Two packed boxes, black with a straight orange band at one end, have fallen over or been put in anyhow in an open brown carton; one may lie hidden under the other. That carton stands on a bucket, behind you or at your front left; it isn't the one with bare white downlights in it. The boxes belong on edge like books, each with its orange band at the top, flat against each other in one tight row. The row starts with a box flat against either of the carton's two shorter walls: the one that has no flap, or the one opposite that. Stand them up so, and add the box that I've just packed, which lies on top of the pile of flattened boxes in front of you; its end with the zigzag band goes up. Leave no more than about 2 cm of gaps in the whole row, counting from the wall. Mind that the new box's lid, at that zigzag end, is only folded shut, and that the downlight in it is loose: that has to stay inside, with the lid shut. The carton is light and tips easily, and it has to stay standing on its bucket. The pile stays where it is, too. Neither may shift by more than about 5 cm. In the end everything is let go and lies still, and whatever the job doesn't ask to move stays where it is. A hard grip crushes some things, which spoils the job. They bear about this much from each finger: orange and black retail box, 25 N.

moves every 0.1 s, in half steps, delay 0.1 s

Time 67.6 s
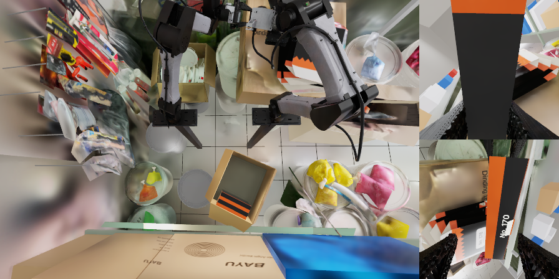C580 R547646375512578561514438577076 L537666401598501479484564425039

R495482515509502505500
R497486510505500504500
R499490504
R497496501
hold
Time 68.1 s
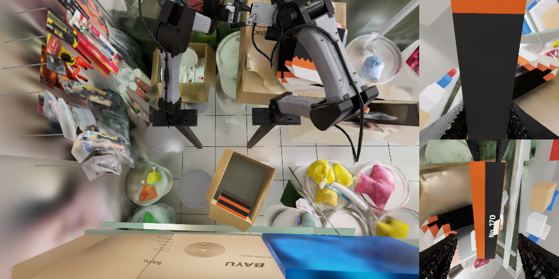C580 R547644377511576564516435574076 L537666401598501479483564425039

R496502499
hold
R496502499
R497504497
R497504497
R499504497
R499504497
R499504497
R492504504501494504500
R488502511501490509500
R493508521505486512500
R498512527506484515500
R507526532506488513500
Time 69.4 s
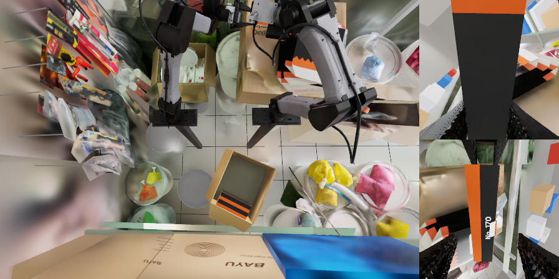C580 R548644380506575566517434573076 L537666401598501479484564425039

R508536534505490512500
R505542535502494507500
R502544534503496505500
R497544528499496502495
R498548525496498501495
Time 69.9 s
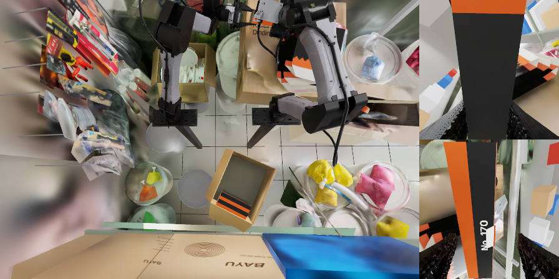C580 R550650384503575566518434573075 L537666401598501479484564425039

R499542516494498500494
R499540510493498502494
R499532504493498502494
R499528502493500502494
R497524501496500501494
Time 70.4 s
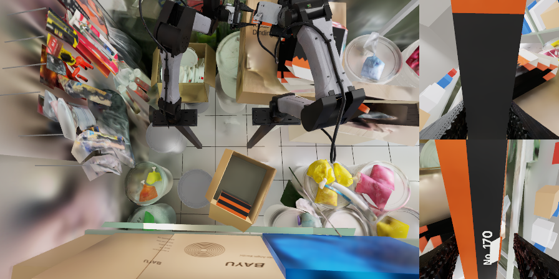C580 R551653386503576565518436575064 L537667401598501479484564425039

R497524501496500501494
R497524501496498501494
R497524501496498501494
R497518501496498501494
R499510502497500501494
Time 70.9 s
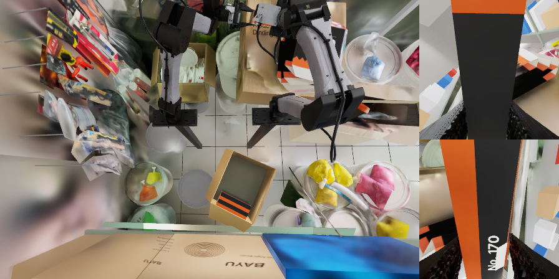C580 R551656386503577563517437576052 L537667401598501479484564425039

R499504502499500502494
R500502500500500500494
R500502500500500500494
R500500500500500500494
R501500498500500500494
